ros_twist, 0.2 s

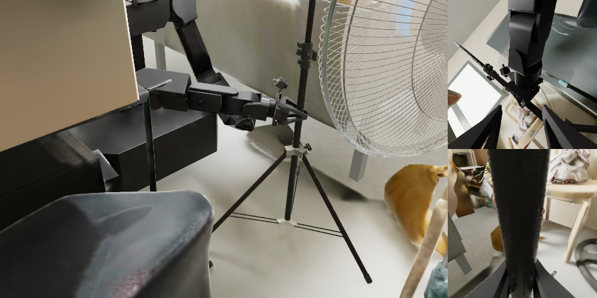R 718 134 -260, 76 63 -15, 64 -77 -1, 21. L 510 116 -331, 65 -42 63, 33 -59 -73, 48. Camera 1401 -813 394, -61 55 -56, 67 74 0

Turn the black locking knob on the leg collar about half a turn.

right_twist: {linear: {x: 0.002, y: 0.003, z: 0.003}, angular: {x: -0.02, y: -0.01, z: 0.00}}
right_gripper: {position: 0.000}
left_twist: {linear: {x: 0.000, y: 0.000, z: 0.000}, angular: {x: 0.00, y: 0.00, z: 0.00}}
left_gripper: {position: 0.048}
